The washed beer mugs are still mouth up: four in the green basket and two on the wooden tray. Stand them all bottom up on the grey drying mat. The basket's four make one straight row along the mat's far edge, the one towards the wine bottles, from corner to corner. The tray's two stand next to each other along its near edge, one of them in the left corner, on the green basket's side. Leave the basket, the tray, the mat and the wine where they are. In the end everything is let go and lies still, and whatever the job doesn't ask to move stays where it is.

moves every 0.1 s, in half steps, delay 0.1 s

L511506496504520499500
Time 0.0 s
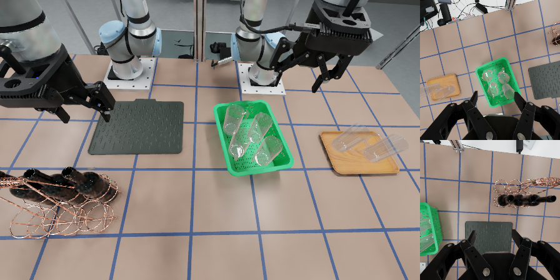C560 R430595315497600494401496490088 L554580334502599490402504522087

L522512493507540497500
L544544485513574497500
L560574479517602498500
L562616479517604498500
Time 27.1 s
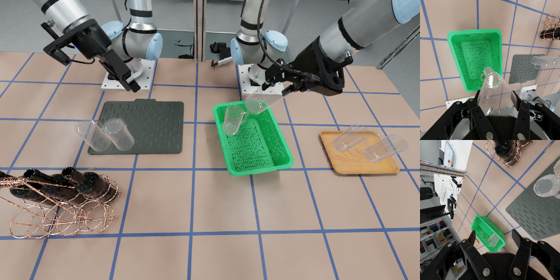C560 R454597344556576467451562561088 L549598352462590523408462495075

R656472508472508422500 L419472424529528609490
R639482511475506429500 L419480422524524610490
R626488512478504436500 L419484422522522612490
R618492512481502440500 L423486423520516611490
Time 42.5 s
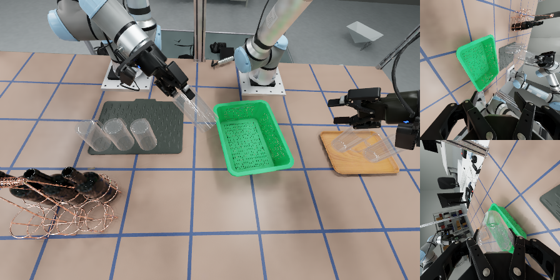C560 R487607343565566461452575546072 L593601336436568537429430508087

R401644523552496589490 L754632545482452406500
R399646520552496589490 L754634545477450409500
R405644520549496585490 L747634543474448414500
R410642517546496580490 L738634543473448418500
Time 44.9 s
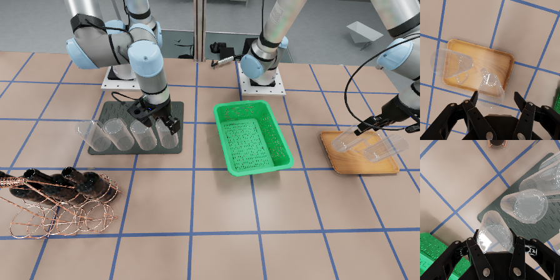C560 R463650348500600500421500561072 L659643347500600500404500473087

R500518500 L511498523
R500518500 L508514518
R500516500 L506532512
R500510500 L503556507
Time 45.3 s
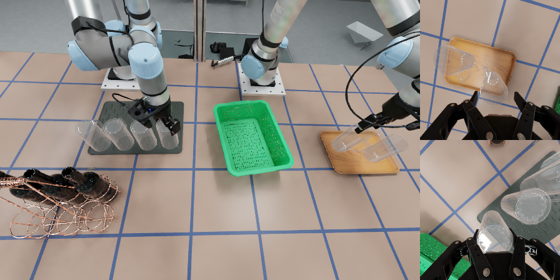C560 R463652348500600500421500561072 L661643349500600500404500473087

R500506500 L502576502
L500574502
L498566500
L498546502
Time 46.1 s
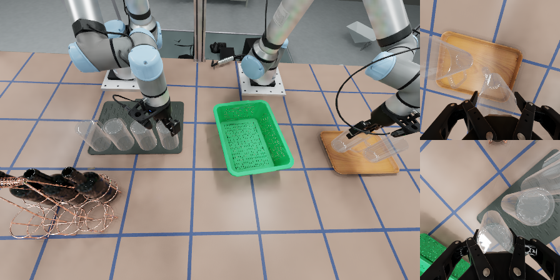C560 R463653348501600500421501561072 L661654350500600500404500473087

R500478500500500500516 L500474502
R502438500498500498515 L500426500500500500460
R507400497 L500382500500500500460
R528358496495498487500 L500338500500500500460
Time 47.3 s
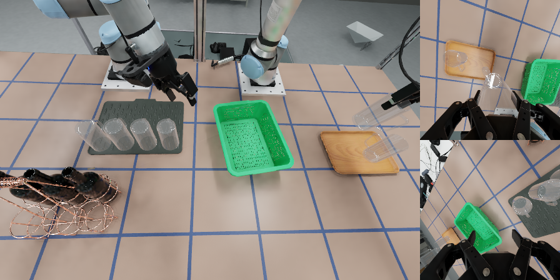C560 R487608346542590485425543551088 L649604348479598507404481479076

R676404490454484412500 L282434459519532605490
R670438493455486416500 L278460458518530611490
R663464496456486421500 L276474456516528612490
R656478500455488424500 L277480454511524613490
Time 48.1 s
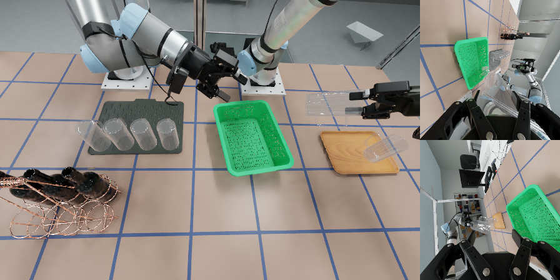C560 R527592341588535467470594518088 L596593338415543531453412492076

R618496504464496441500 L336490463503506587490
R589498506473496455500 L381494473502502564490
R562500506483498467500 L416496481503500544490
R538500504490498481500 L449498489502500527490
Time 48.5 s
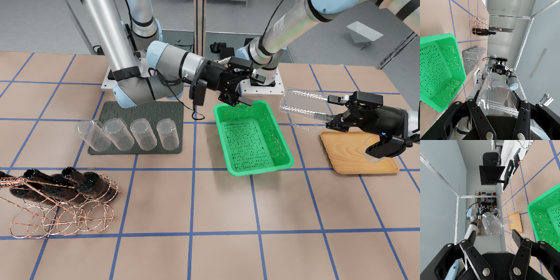C560 R541592341594507466493600503088 L576592333406509534488401492076

R520500502494500488500 L471500493501500515490
R510500500 L484500496500500508490
R506498499 L492502498
L496502499
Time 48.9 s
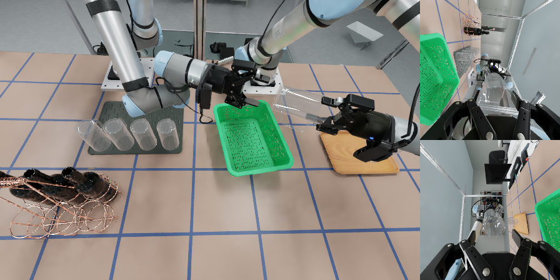C560 R544592342594500466499600499088 L572592332406501534496400491076

hold
hold
hold
hold
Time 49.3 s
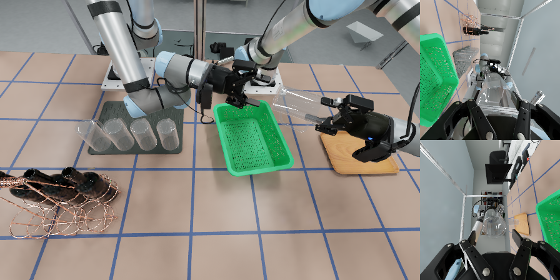C560 R545592342594499466500600499088 L571592332406500534497400491076

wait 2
R509502496
R520504492
R542504485
R561506477
R572504473
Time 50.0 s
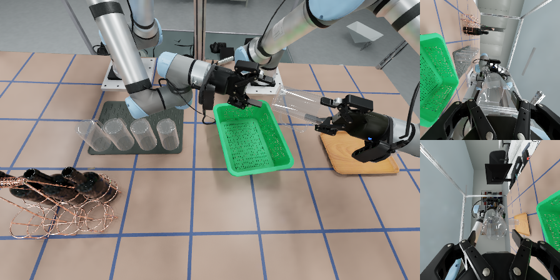C560 R547592341594500466500600499088 L571592332406500534497400491076

R578504472
R565502476
R551502483
R533502489
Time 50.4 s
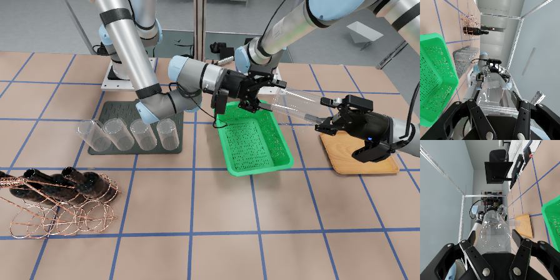C560 R555592337594500466500600499088 L571592332406500534497400491076

R520502494
R509502498500500500460
R502502498500500500460
R500502500500500500460
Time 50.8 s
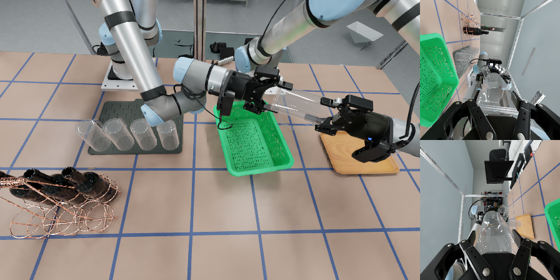C560 R558592337594500466500600499088 L571592332406500534497400491076

hold
R498500500500500500460 L500500500500500500514
R498498502500500500460 L502500498500500500511
R491498504500500500460 L509500496500500500511
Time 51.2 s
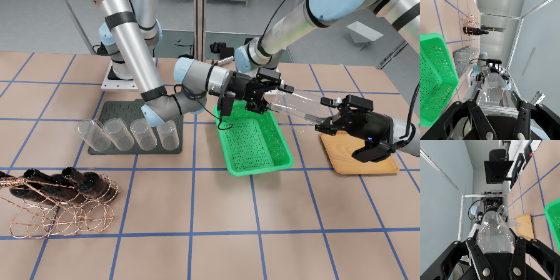C560 R559592336594500466500600500074 L571592332406500534497400491076

R484498507500500500460 L516500493500500500511
R469498511 L531500489500500500509
R458496515 L544500485
R439498523499500504490 L565502484501500494500
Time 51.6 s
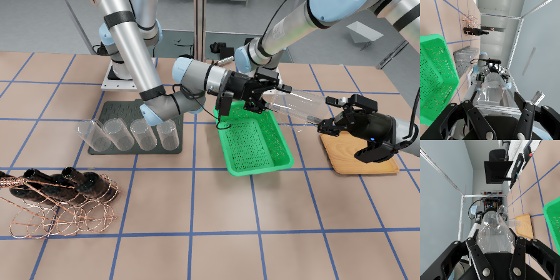C560 R557593337594500466500600500074 L573592331406500534497400492087

R426498528498500510490 L584502482501500488500
R407498541495498521490 L611504490498500471500
R393500550494498536490 L634506497497498458500
R366502566490496553490 L669512505496496438500
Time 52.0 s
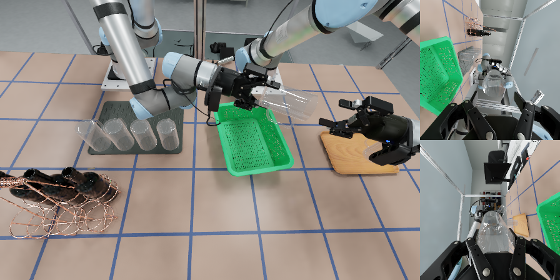C560 R549593340594503466496600499074 L583592330406505534492401492087

R345504580489494567490 L696516511495494423500
R326506590487490577490 L720532517493492412500
R314508600487486583490 L736550518493488404500
R304518606489480586490 L746576520491486402500
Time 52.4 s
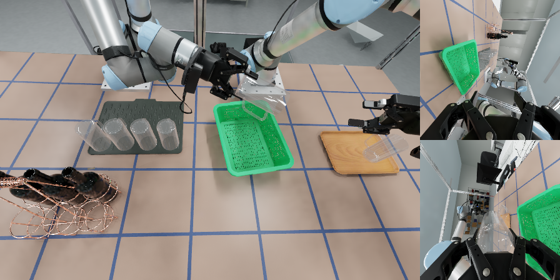C560 R531592348591526467470595494074 L604594331411533532464407494087

R299528611490478588490 L750598519490482399500
R290554615492472592490 L754614520488480399500
R280576621493468595490 L754624520485478400500
R271606627495462597490 L754628520483476402500
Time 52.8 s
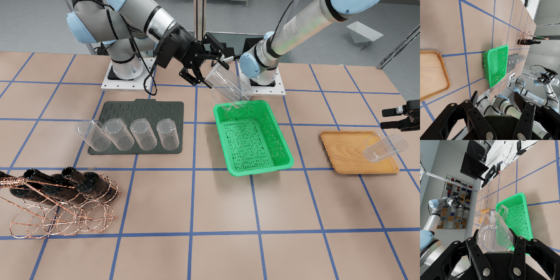C560 R509595358579554471441579486074 L634606333431568525429430494087

R266628630498458600490 L754630520481474401500
R265644632502456599490 L749630521478474405500
R268652628505454595490 L746628520478474407500
R273654623510452592490 L719620520478476417500
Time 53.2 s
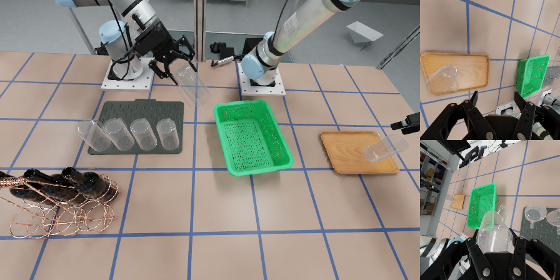C560 R482609372554582480417549474074 L665622335462592513408463491087

R276654620513452589490 L693612519479478428500
R295652608517454580490 L644594516484482445500
R314650600519458572490 L602578513488488460500
R351640579516466557490 L562554508493492476500
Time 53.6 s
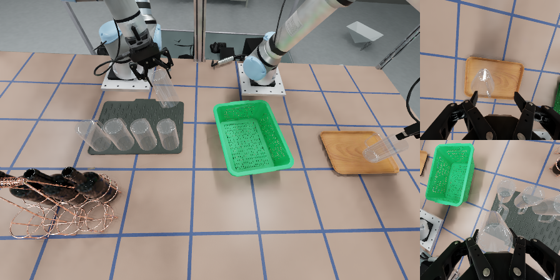C560 R455628386523597491411518458074 L689635337492600502402492484087

R384632562515472544490 L534538506497496487500
R423610542510482529490 L518526504497498493500
R451590526506488518490 L507518504
R472564516504494511490 L502512502
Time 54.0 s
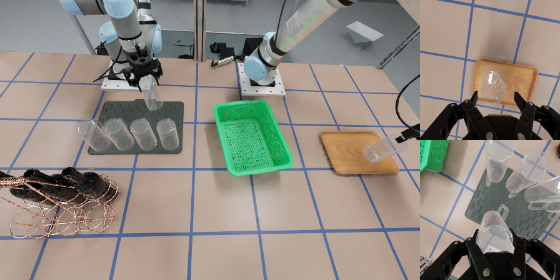C560 R440644394504600499415503448074 L694640337500600500402500482087

R486542509503496507490 L500508502
R493524505 L500506502
R497514503 L500504502
R498508502
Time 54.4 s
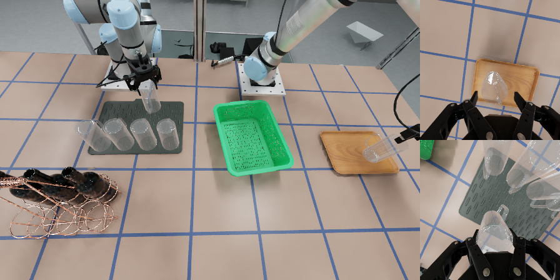C560 R438650395500600500416500446074 L695641338501600499402500481087

R500504502
hold
hold
hold
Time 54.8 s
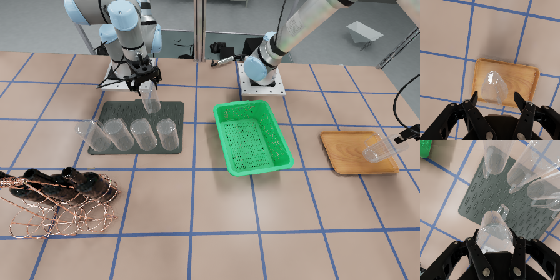C560 R438650396500600501416500446074 L695641338500600499402500481087

hold
R500502502 L500510500
R498506502500502498490 L500520502
R497512503 L502540502
R497518503501502496490 L501558504
R500516502 L501570504
R500514502 L502574502
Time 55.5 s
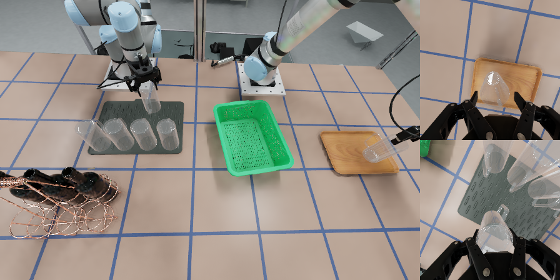C560 R437652396500600501416501446074 L695645338500600500402500481087

R500510500 L500562502
R500506500 L500548500
L500532500
L500518500
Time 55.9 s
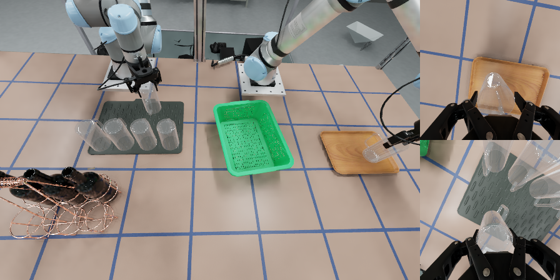C560 R437653396501600501415502447074 L695653338500600500402500481087

R500500498500500498515 L500506500500500500460
R500498498500500498515 L500496500500500500460
R500486500500500498515 L500484500500500500460
R500476500500500500515 L500476500
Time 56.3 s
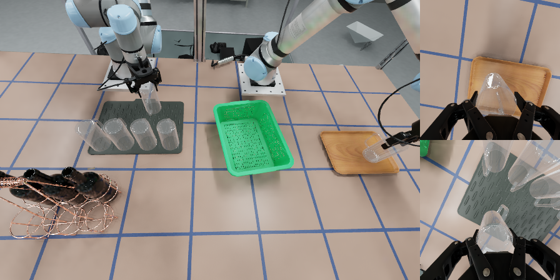C560 R437653396502600501415502447074 L695655338500600500402500481081

R507430497498500498514 L500432498500500500460
R514390493497500495500 L502392498500500500460
R539346480495500487500 L502350498500500500460
R562316471491500477500 L502320500
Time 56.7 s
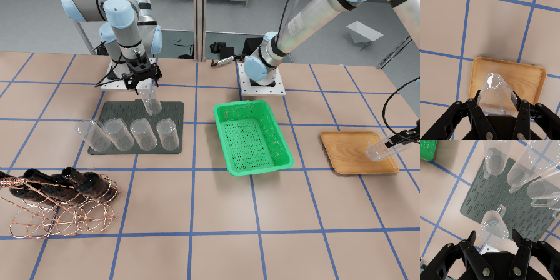C560 R438647396503600501416503447088 L694649338499600500402499481076

R603296451486500462500 L492300500502498502490
R637284437482500451500 L480288500501496506490
R671280422479500438500 L447284498506490518490
R694280410475500429500 L415282497510486529490
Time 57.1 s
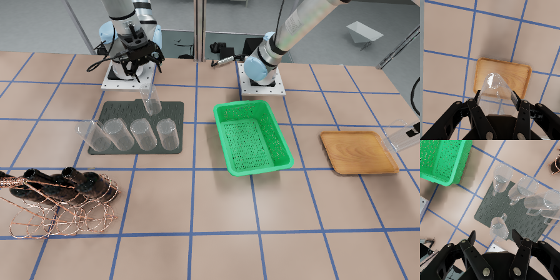C560 R449624390517599496416512446088 L694626338498600501402498481076

R710310404474500422500 L368304493519478545490
R720338398473500420500 L330324492524472557490
R724386397473498418500 L297372491532468569490
R726424397471498418500 L277414491539464574490
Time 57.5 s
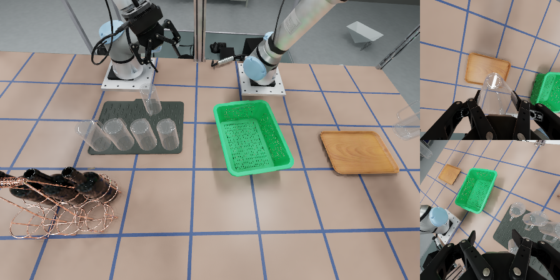C560 R473601378546588485423531444088 L680603338481598506405483472076

R721454400473498418500 L264446490544464578490
R718474404473498420500 L259468487548464580490
R711484408475498421500 L257478486552466579490
R708490414474498422500 L257484486556468580490
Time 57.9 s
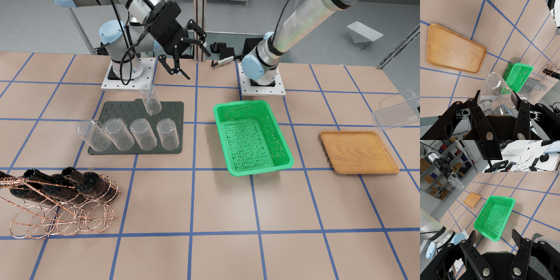C560 R500593364572565476437548439088 L653595337449584517420461454076

R708494414474498422500 L259486487558472579490
R712496412475498421500 L259486487561474577490
R710496414475498421500 L259488487565478576490
R708498415474498422500 L261488485565482576490
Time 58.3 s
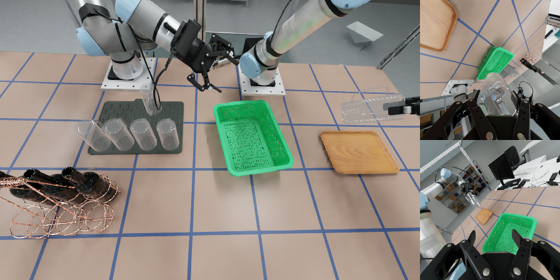C560 R523592353587539471452558434088 L624594335422557525442450435076

R682500428478498432500 L272490486564486572490
R654504442483498441500 L282490486562490569490
R609506463487498458500 L316492489555492557490
R573504477492498472500 L346494490546496549490
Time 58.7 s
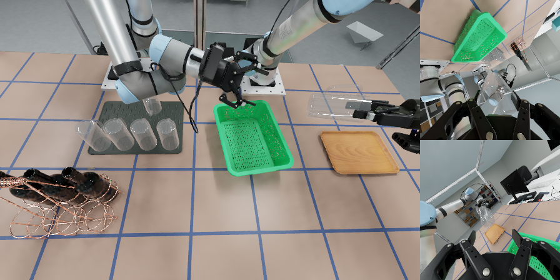C560 R544591343594510469469562428088 L596593333408523531462455419076

R541504489496500483500 L391496494533498534490
R524502495498500491500 L427496496521498523490
R513500497 L455498498513500513490
R506500499 L476498499506500508490
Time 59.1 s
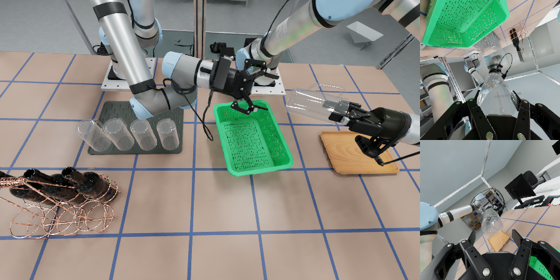C560 R551592341595501469475563426088 L581592332405503531470463412076

R504500499 L486500499
L492500500
L496500501
hold
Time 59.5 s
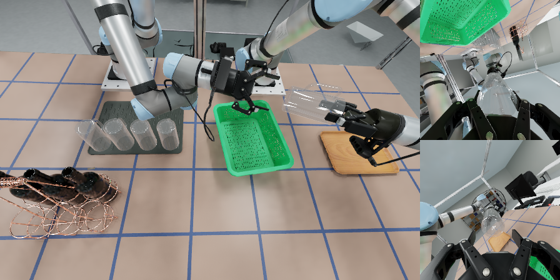C560 R551592341595500469476563426088 L579592332405500531471464411076

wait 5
R511498496
R523498491
R547498484
R564500478500502500500
R578500474
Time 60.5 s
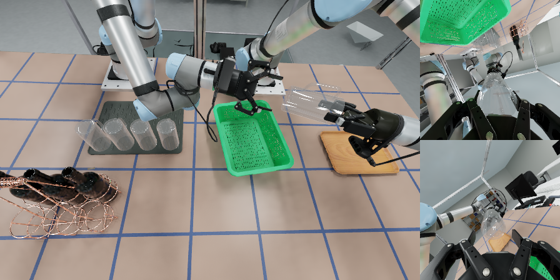C560 R554592340595500469476563426088 L579592332405500531471464411076

R584500472
R571500477
R555500482
R536500488
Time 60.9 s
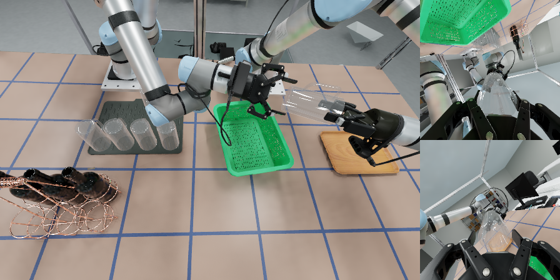C560 R563591337595500468475563426088 L579592332405500531471464411076

R520500492
R509500496500500500460
R502500498500500500460
R500500500500500500460
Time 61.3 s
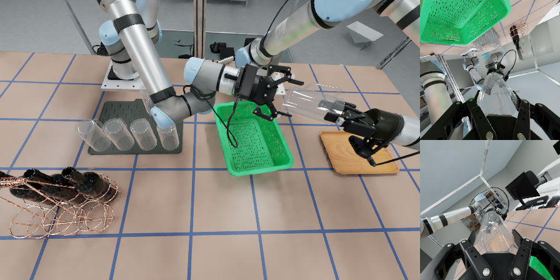C560 R567591336595500468475563426088 L579592332405500531471464411076

hold
R498502502500500500460 L502500498500500500514
R498500502500500500460 L502500498500500500512
R490500506500500500460 L509500496500500500512
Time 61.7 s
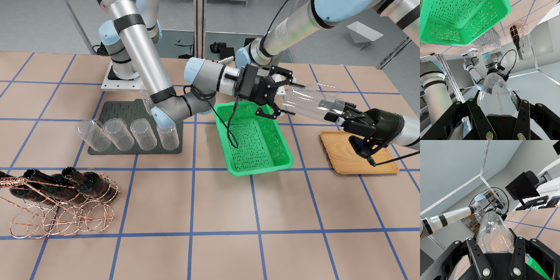C560 R567591336595500468475563426072 L579592332405500531471464412076

R482500508500500500460 L513500495500500500512
R466500513 L531502489500500500509
R453496516 L547502484
R430496527507500504490 L560502481
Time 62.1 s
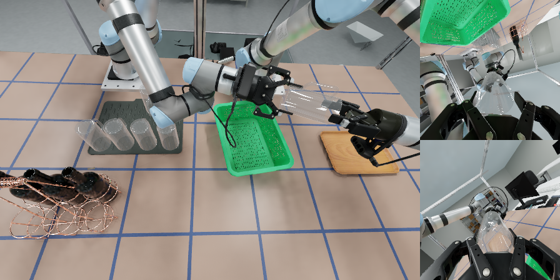C560 R565592337595501468475563427072 L580592332405500531471463412087

R414496536514500509490 L571502477
R387498555532502522490 L575502476
R369500571550504532490 L575502476
R343506590568510544490 L564502480
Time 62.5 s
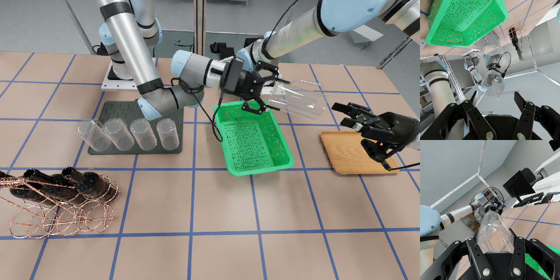C560 R555592340595506468472567431072 L588592329405500531471463412087

R323512606580514555490 L551502485
R305534620589522561490 L533502489
R294554630594530566490 L520502494
R284590638595538571490 L511502496
